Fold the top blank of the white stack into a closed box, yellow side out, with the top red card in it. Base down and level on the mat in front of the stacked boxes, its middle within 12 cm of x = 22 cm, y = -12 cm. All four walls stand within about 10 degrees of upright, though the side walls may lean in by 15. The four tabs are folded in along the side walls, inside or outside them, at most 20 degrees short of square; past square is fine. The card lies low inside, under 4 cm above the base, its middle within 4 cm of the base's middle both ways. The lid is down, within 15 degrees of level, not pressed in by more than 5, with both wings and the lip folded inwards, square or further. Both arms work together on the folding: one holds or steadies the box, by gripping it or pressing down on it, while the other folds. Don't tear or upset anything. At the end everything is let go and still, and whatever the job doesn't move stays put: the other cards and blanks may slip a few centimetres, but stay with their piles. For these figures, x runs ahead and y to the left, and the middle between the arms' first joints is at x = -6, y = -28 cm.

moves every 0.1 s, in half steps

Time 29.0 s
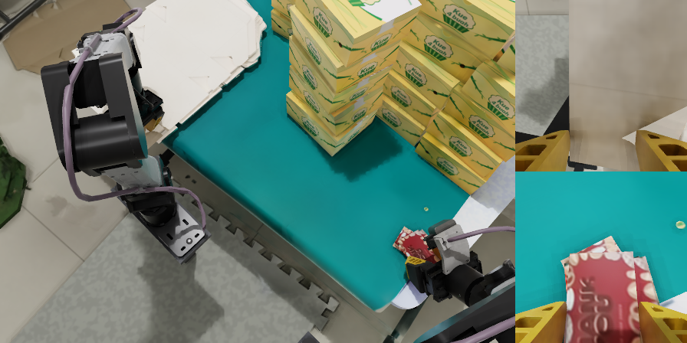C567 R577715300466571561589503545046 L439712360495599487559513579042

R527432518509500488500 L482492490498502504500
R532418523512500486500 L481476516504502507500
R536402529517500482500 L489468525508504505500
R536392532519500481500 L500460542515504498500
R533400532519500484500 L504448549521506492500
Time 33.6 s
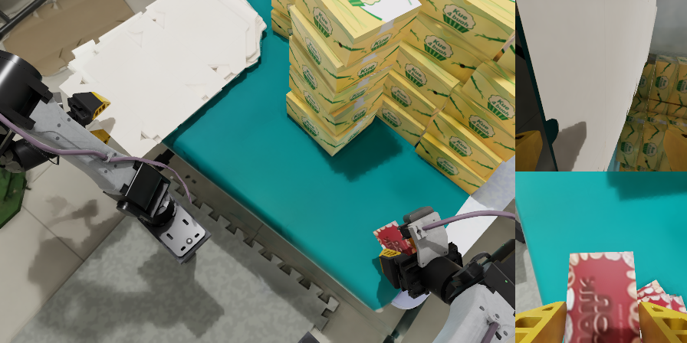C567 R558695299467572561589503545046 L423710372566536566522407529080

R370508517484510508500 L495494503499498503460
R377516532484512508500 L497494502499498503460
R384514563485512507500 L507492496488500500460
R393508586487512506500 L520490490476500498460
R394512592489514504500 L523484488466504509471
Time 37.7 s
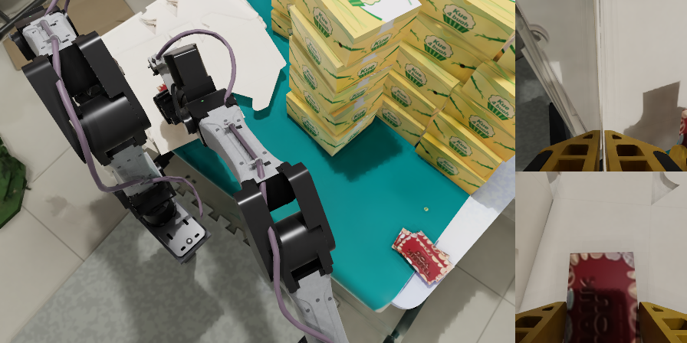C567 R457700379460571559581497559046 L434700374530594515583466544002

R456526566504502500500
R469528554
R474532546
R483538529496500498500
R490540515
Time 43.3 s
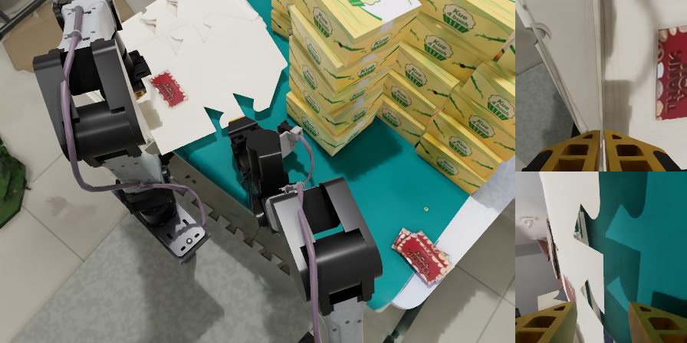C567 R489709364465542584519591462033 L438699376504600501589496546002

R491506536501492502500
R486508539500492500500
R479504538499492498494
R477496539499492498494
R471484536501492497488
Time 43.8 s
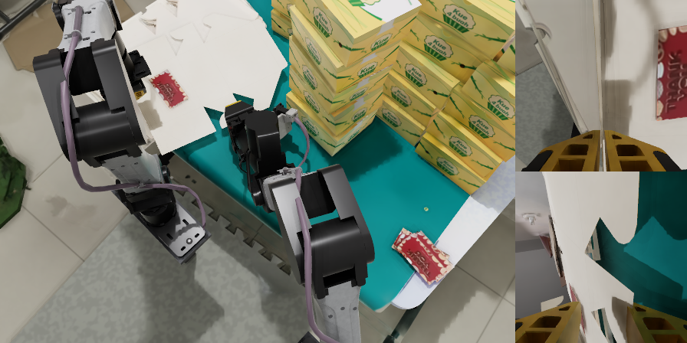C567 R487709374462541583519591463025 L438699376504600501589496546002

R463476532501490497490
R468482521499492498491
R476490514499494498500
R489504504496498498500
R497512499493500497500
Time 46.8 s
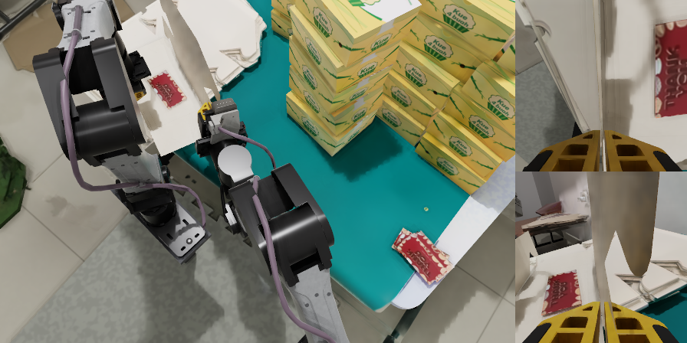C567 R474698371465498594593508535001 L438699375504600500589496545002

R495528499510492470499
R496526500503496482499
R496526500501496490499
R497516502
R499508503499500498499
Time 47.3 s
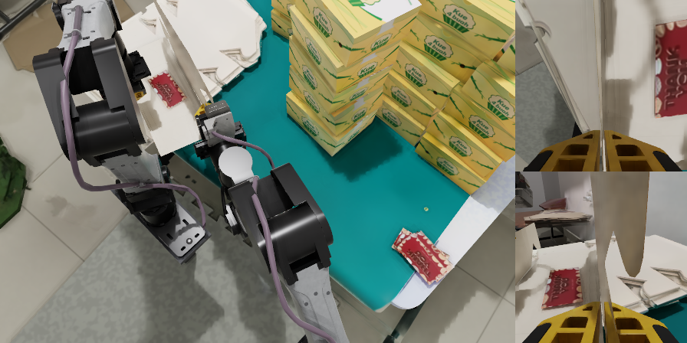C567 R474698371463497593593499537001 L438699375504600500589496545001

R500508504500500500535
R500508504500500500535
R500510504499500498521 L501500495
R500508504 L501502495
R500508504 L501502495
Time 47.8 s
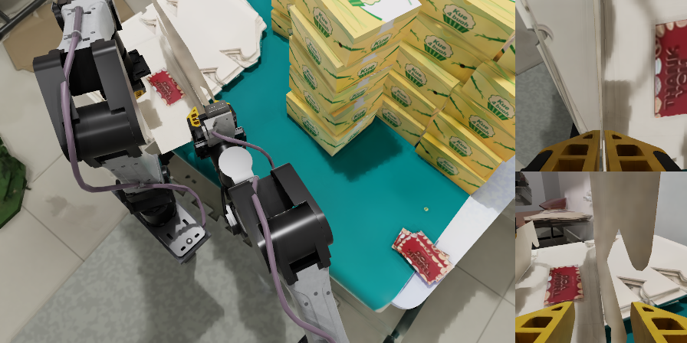C567 R474698371463497593593499537036 L438699376504600502588496547002

R500508504 L501502495
R500508504 L502502496
R491502493496492498500
R481494484495484496500
R465482472493474492500
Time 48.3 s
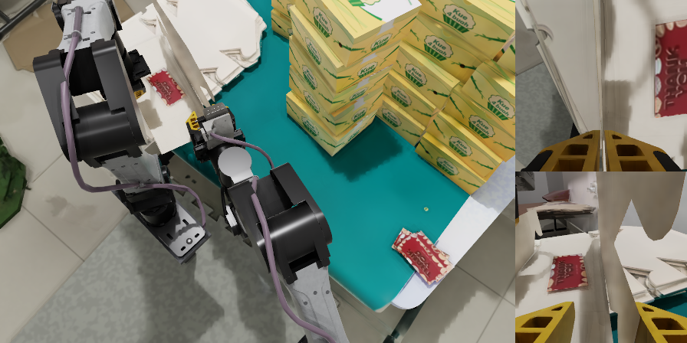C567 R472702370459503591591498541036 L438699376504600502588496547002

R452468463491468489500
R440430471495464491500
R433394482501462495500
R435396497500464493500
R438406509500466493500
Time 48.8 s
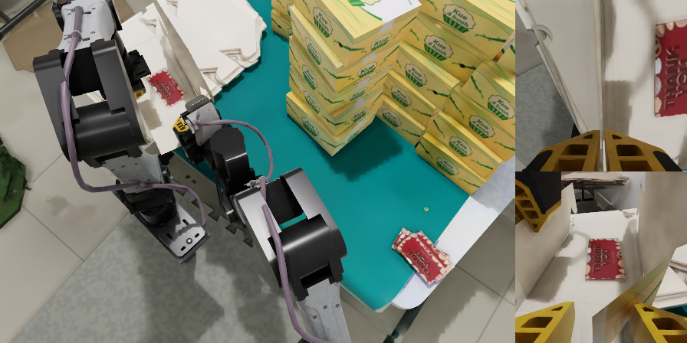C567 R464701368444521580582497558036 L438699376504600502589496546002

R448436526496470489500
R458462539489474486500
R470468535491480489500
R482474527495486491500
R499486498493488492500
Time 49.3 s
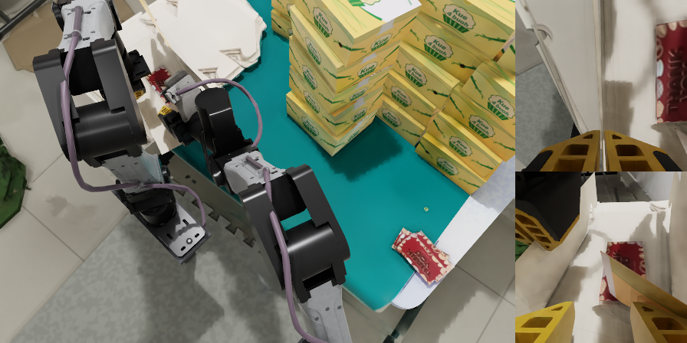C567 R457699372437537568573497569036 L438699376504600501589496546001

R511492475494490494500
R524468462495492496494
R534440456498492497494
R538394458502500499500
R537360461507508503500
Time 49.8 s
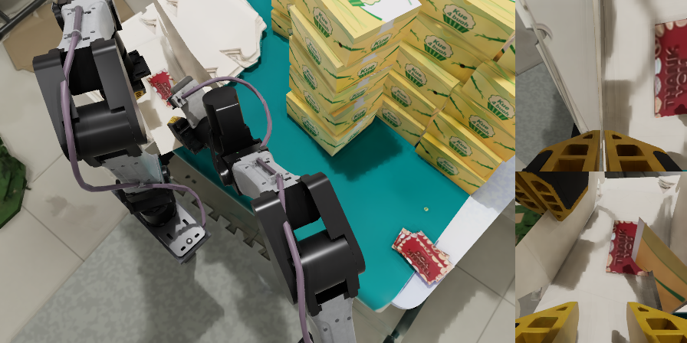C567 R462696366438547563571499571030 L438699376504600501589496546002

R520324472514514508500
R509304483519520512500
R515330493516526511505
R518348499514528512505
R548376511513534511505
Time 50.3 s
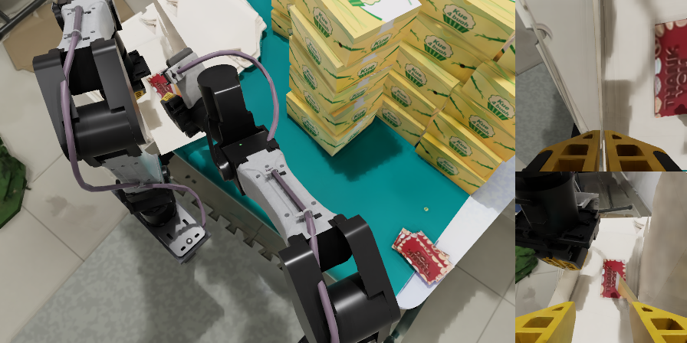C567 R466671363444542571577497563035 L438699376504600501589496546002

R574392523513538511500
R593402535515540510500
R610404543516544511500
R604408540518540510500
R590412532518534510500
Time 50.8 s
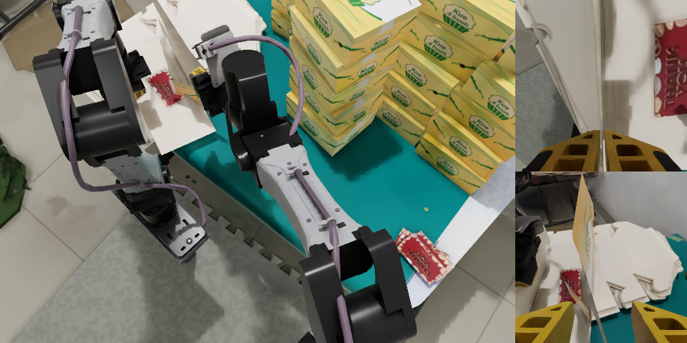C567 R480664370459539583589496546037 L438699376504600501589496546002

R558440519511522507500
R536464509508514505500
R519466500506508506500
R512466497506506506500
R512466497506506506500
R512466497506506506500
R513466499506506506500
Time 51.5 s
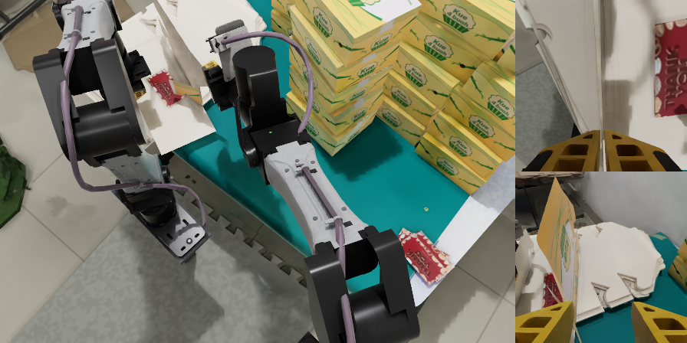C567 R486663372465538586592495540037 L438699376504600501589496546002

R512466497508506505500
R511466498507506503500
R508468498507504503500
R503478498
R502490499
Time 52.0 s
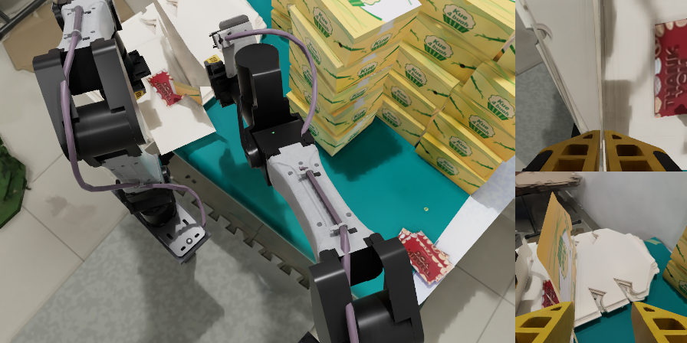C567 R487659372466535587593496537037 L438699376504600501589496546002

hold
hold
hold
R492498507502504499500
R486496511503506498500
R466498509503508498506
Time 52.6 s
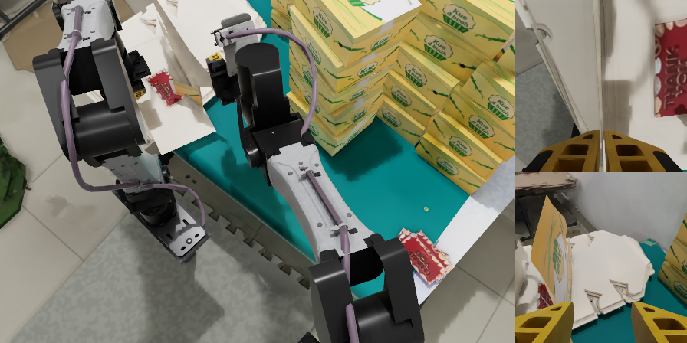C567 R488657373469534589594495534038 L438699376504600501589496546002

R446504507503506498506
R422516502501502497505
R414534505497502495500
R427542511496502493500
R441540514494500494500
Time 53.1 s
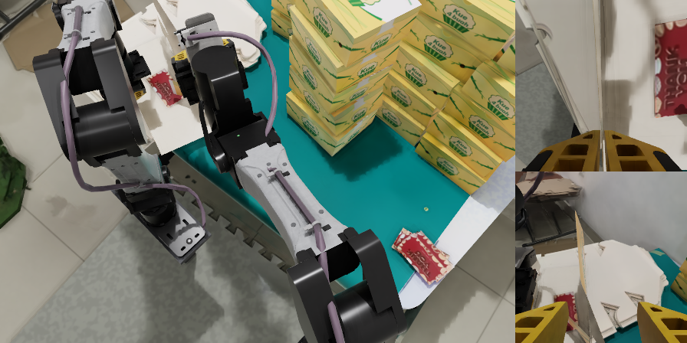C567 R475656372470531590594493534044 L438699376504600501589496546002

R456532529497500495500
R462524542
R463530548495500496500
R464536549492498495500
R468542540491498493495
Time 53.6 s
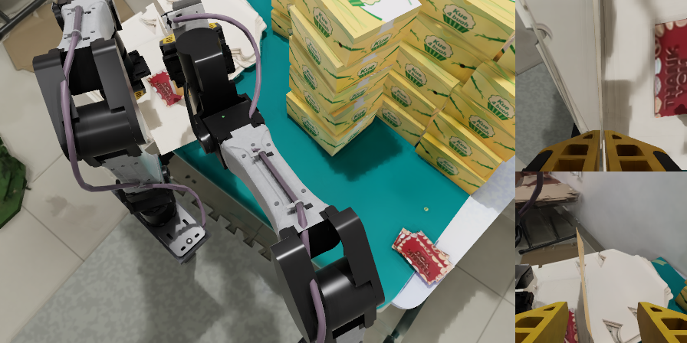C567 R471654380471529591594492532043 L438699376504600501589496546002

R472542531492498495495
R480542514491498493500
R485544502491498493500
R486544499491498493467
R486542499491496493467
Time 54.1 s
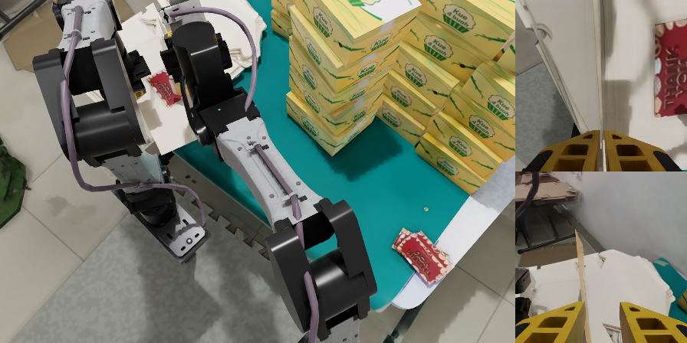C567 R470655382472530591594492532013 L438699376504600501589496546002

R486542499491496493486
R486542499491496493500
R486542499492496495500
R486542499492496495500
R486540499496494486500
R486538499498492478500
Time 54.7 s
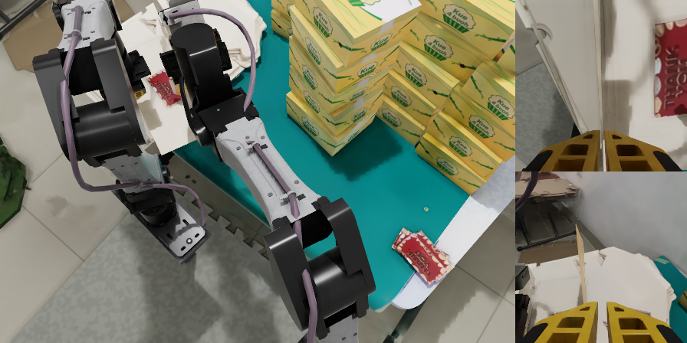C567 R469657382472531591594490533004 L438699376504600501589496546002

R486530497504488465500
R485524495508486455500
R489538493510482443500
R490552492509480434500
R494562494511478428500
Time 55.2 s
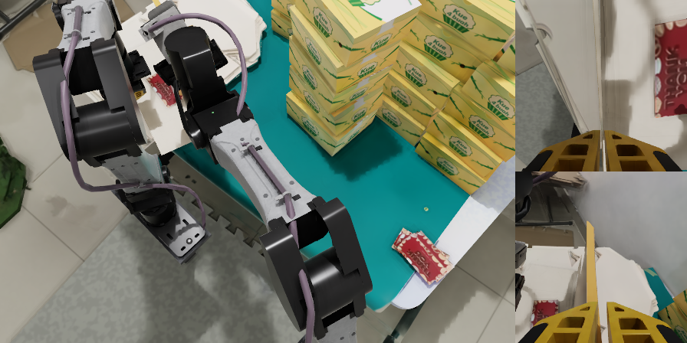C567 R467658381470532590584463540004 L438699376504600501589496546002

R492570495510478424500
R492566495512476423500
R491552493515476423500
R494538494517474427500
R494532494518474426500
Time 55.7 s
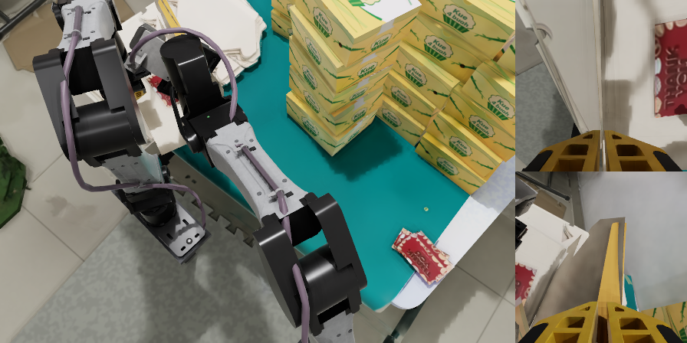C567 R466663381471535589553429546004 L438699376504600501589496546002

R494534494517476431500
R493536492516476434500
R493534492513480443500
R494534494511484452500
R495530496506488464500
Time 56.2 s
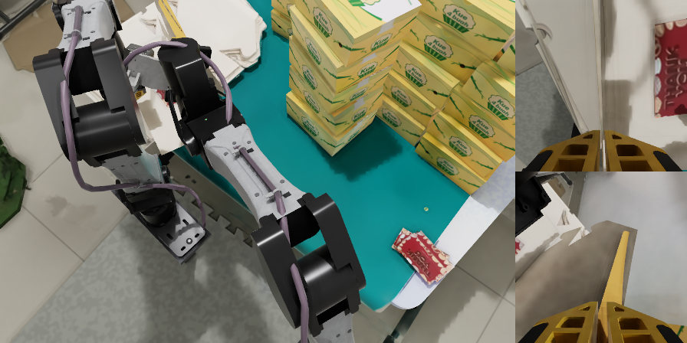C567 R465664380471535589521412542004 L438699376504600501589496546002

R498532497505492474500
R497508499505496485500
R497486499508498493500
R498486501
R501486502503500501500
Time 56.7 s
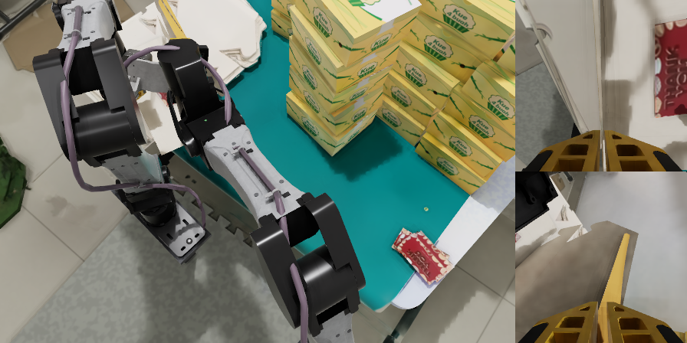C567 R465664380471535589513409540004 L438699376504600501589496546002

R501488502503500501522
R501486502504500502522
R501486502504500502511
R501488502
R501488502
R501488502
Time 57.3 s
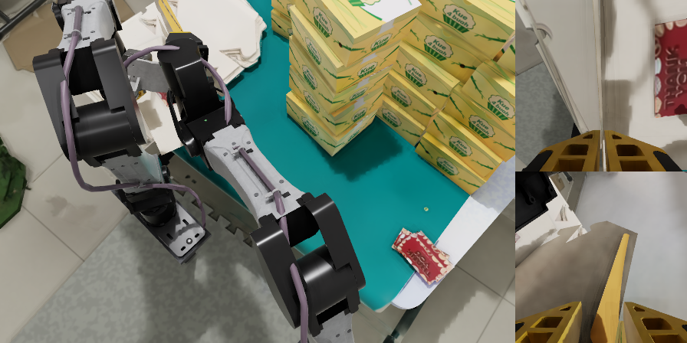C567 R465664380471534589513409539026 L438699376504600501589496546002

R496504493500500500500
R493522485496500498500
R492530484
R492536484
R498520492498500501500
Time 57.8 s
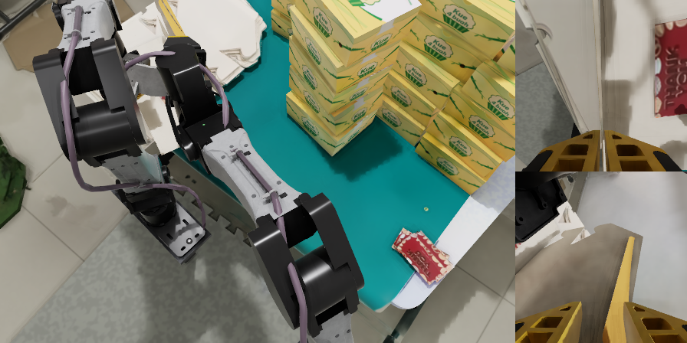C567 R464666379471534589513409539026 L438699376504600501589496546002

R501504502501500502500
R501504502
R502508499
R502508499
R502508499
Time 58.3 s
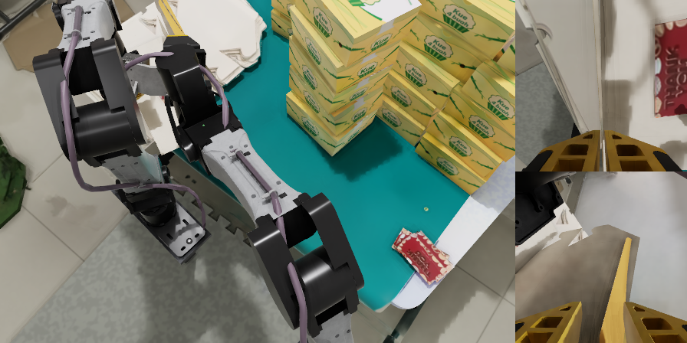C567 R463665379470533590513409538026 L438699376504600501589496546002

R502510499
R501510497
R499510498
R499510498
R502510499
R502510499
R499508498
R499504498
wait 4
R505500492
R509498483
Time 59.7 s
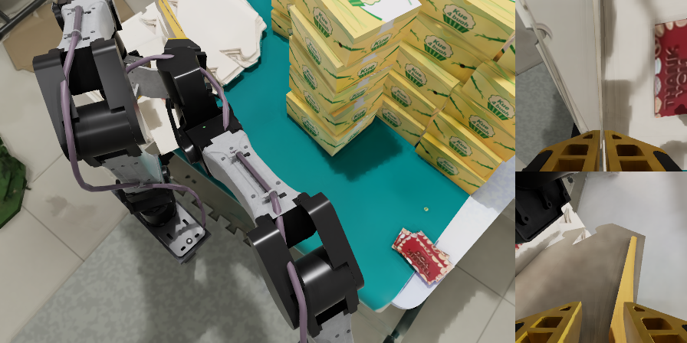C567 R464668379471535589513409540026 L438699376504600501589496546002

R512490477
R513466476
R517442462506502506500
R518430449508502509500
R518434452505502516500
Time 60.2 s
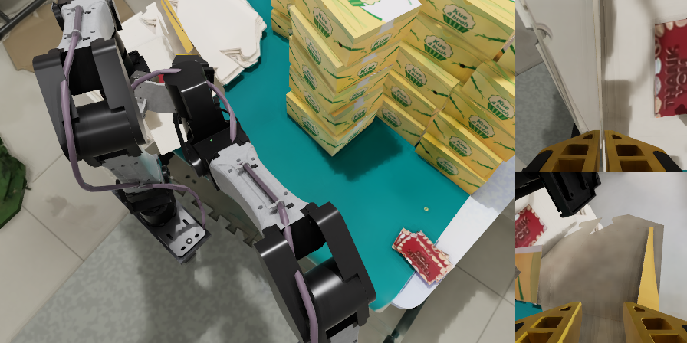C567 R467670373471538588512411543026 L438699376504600501589496546002

R513444460502502522500
R512454474495506534500
R515460482491510543500 L500500500500498500500
R516458484485512556500 L507502491498492501500
R517458482479514566500 L513506483497488499500
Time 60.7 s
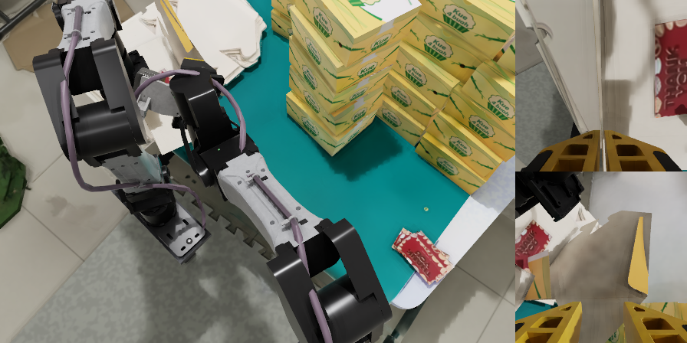C567 R469667368469538587534419547026 L438700375504600501588496547001

R524456481475518578507 L523504477497484499500
R526456477470520586507 L532500476500482500500
R528458476469520589506 L537498476500482500500
R528456476468520590500 L535498477500482500500
R524458478471518580500 L528500481500486500500
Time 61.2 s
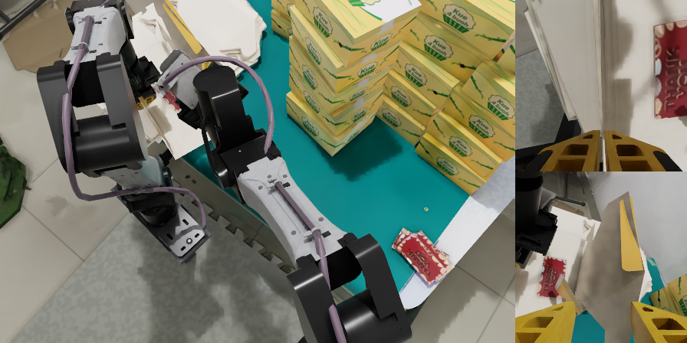C567 R475664365464538585573456551035 L443700372503600500584497555002

R521460480474516574500 L520500483502488499500
R516464481481514561500 L513500487502492499500
R516466484485512549500 L509500492
R509462492493508535500 L505498501
R504454500500504523500 L502494508
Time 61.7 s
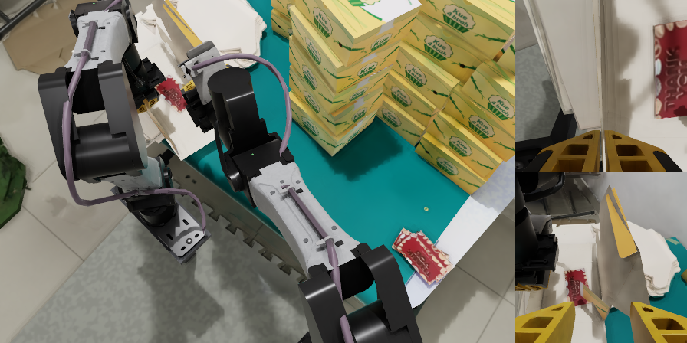C567 R477664363460538584587487547035 L444700371503600501581497558002

R503456501505502516500 L502494508
R502456499506500510500 L502494508
R503456501507500508500 L502494508
R504458500508500505500 L502494508
R504458500508498505500 L502494508
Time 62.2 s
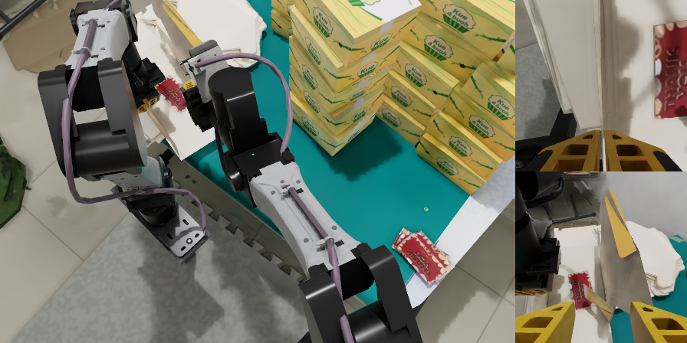C567 R477663363460538583588491546035 L444700371503600500581498558002

R504458500509498504500 L502494508
R504460500508500502500 L501494506
R502466499507500503500 L502496503
R499476503
R499486503
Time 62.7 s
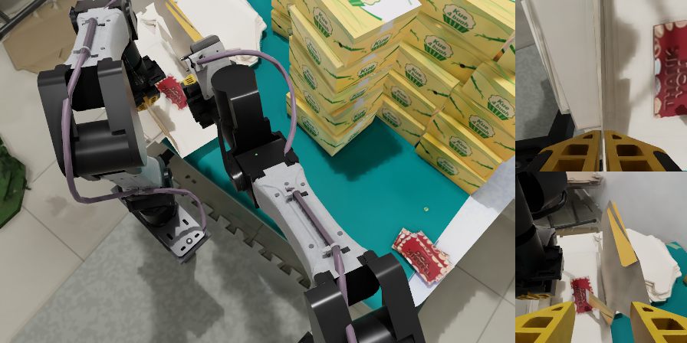C567 R477659363459534584588492546035 L445699372504600501581497558002

R499492503
hold
hold
hold
hold
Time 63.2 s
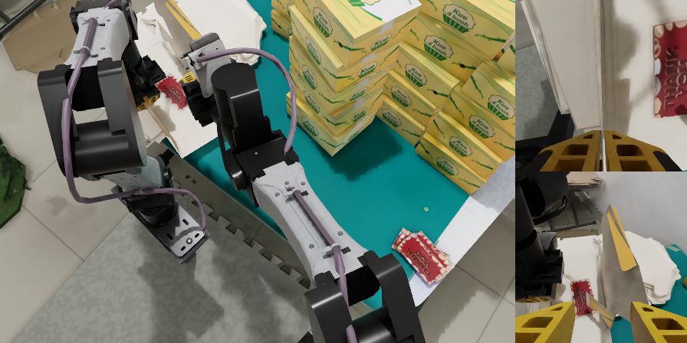C567 R477658363459534585588492546035 L445699372504600501581497558002

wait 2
R505518497497494499500
R512536493495490499500
R528560497494486501492
R540582497493484504492
R566602500491484505481
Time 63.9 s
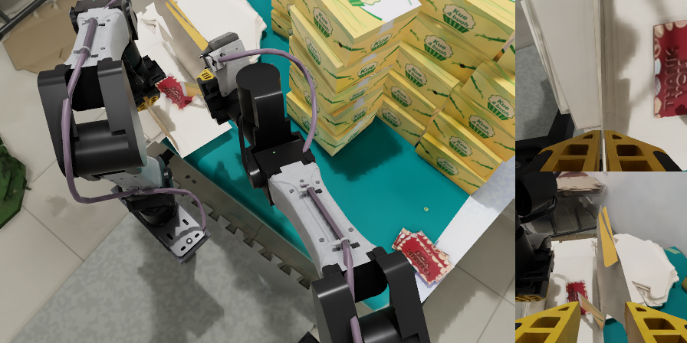C567 R484660365454529584587495549024 L445699372504600501581497558002

R582610504492484507485
R580612508492486507487
R565620507490488506493
R534626503486488504491
R515630502486490504500
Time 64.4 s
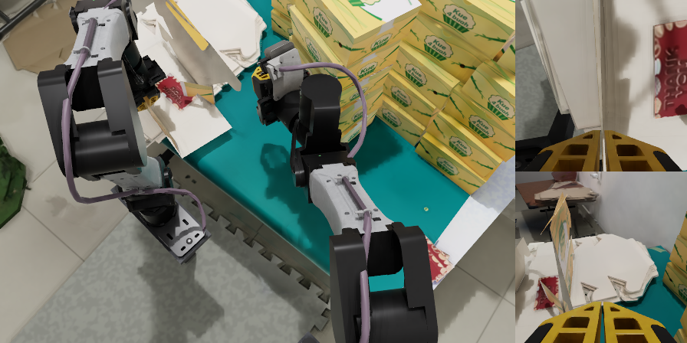C567 R501669371451521584586498551000 L445699372504600501581497558002

R491622508488494503500
R475614513488498500500
R465584519493502500500
R455554527496506500500
R440530524497512499500
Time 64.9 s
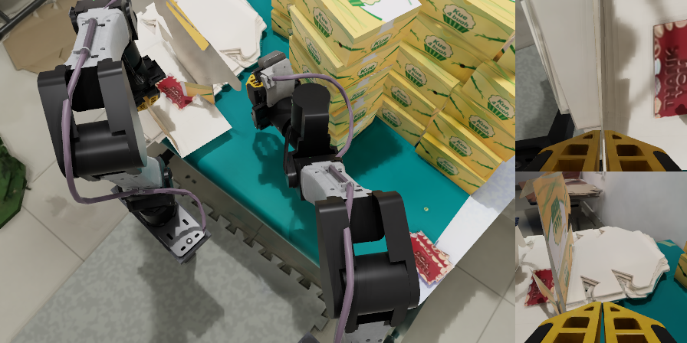C567 R496679375449520584585499552000 L445699372504600501581497558002

R434520519498520501500
R424528483495524499500
R421544454489526497500
R416544462487524498500
R411544476488518500500
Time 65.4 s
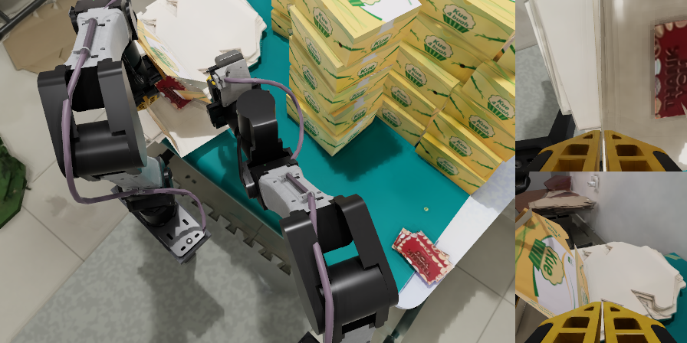C567 R479674372458516589590498543000 L444699372503600501581497559001

R420552504489512497500
R429548526492508498500
R463546550492508498500
R484544563492508498500
R491546552491506496500
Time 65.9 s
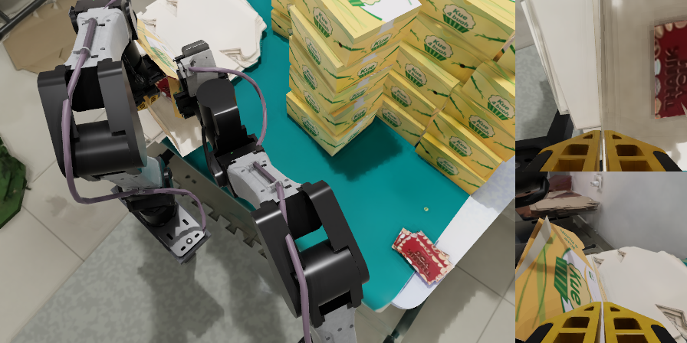C567 R467674379459516590591498542000 L445699372504600501581496559001

R492550537491502493500
R503560501489500493500
R512564477488498491500
R519564454487492489500
R524558434487488489500
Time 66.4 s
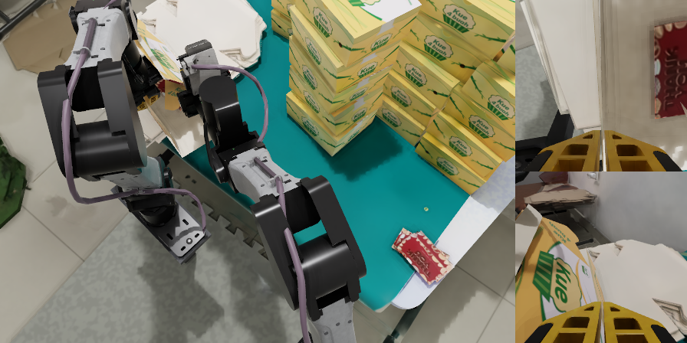C567 R470679379459521589591498542000 L445699372504600501581496558002

R521542408489476490500
R521526392494466490500 L499502498501498502500
R539530386494458490500 L504506491500494500500
R551544383492452486500 L510508482498490501500
R550566393487456487500 L518512475496484500500
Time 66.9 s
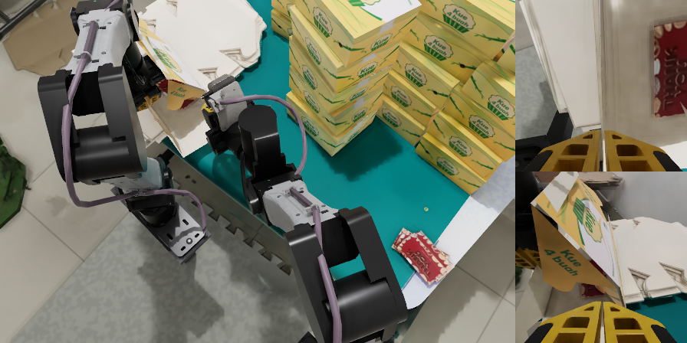C567 R480682361445527579582498558000 L446698371503600502581496558001

R543578402486460485500 L521512473496478500500
R523598414480466486500 L524512474496474500500
R513612425477474486500 L526510473495472503500
R503594440482482490500 L526510473494474501500
R501580451485486490500 L522510475494476501500
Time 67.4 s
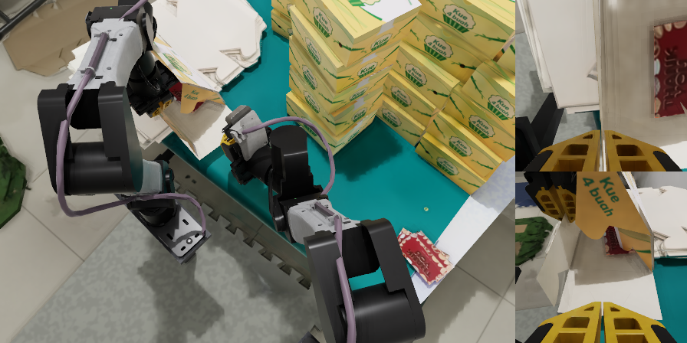C567 R485692350436536568572499569000 L452698368504600503575495566002

R497550472491492493500 L513508487497480502500
R493526485496496498500 L509504495498486501500
R496526489496496498500 L502504496498488501500
R494526487495496496500 L498504497498492501500
R496528486495496496500 L498504497498492501500
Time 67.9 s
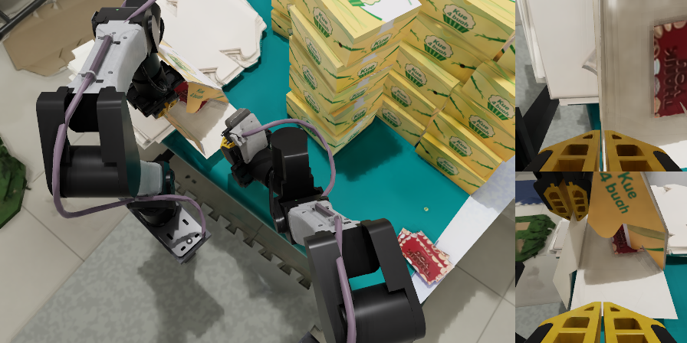C567 R485693349435536567571498570000 L454698368504600503572495569002

R497526488495498496500 L498506497498494501500
R496526489495498496500 L498506497498494501500
R497526488495498496500 L498506497497494502500
R497526488495498496500 L497506495
R498526489495498499500 L497506495
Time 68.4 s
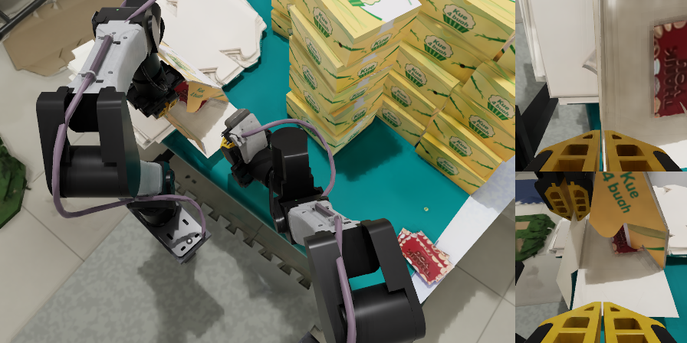C567 R485693349435536567571497571000 L454698368504600503570495571002

R501526490495498499500 L496504498
R501524490 L498504497
R499514494 L496504498
R498504497 L496504498
L496504498
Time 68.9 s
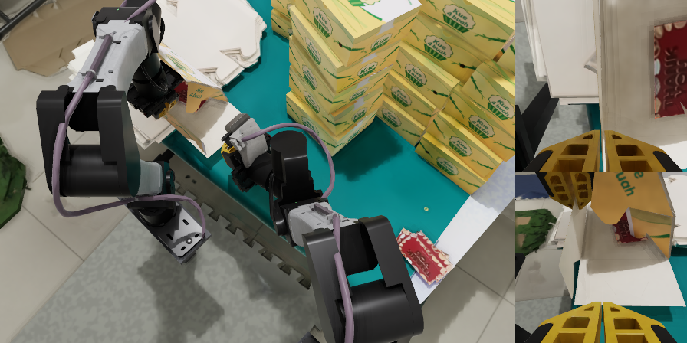C567 R485696348435538565570499571000 L454698368503600503570496571002

L498504497
hold
hold
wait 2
R494496513501502502500
R487490524502504503500
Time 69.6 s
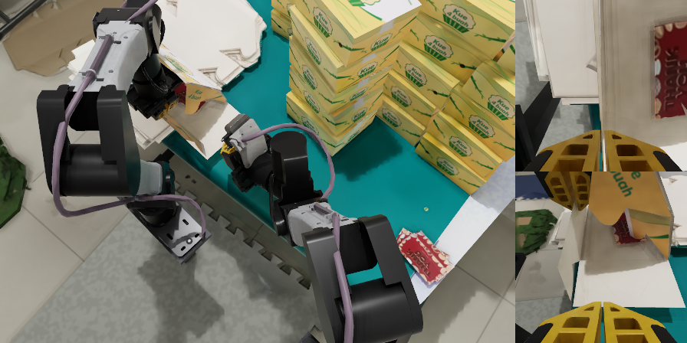C567 R485697348434538565570499571000 L453699367503600502570497571002

R473480540505504504500
R461462556510504508500
R453446570515506510500
R454446574516506511500
R455454569512506509500
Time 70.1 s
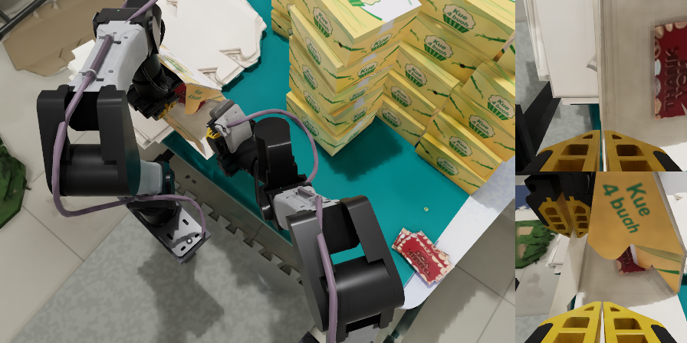C567 R477694356432532565569498573000 L453699367503600502570497571002

R459462564510508508500
R462468558507508508500
R465474554507510508500
R474472550507512508500
R479470547507514508500
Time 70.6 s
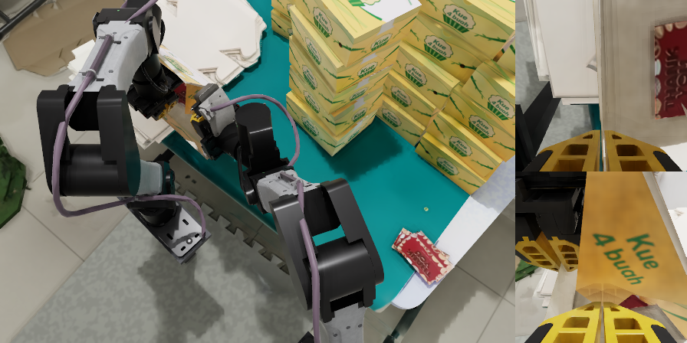C567 R470693364432529567570497572000 L453699367503600502570497571002

R489460548508518509500
R494454548511520510500
R501452548511522510500
R505454546508522509500
R513454548507522508500
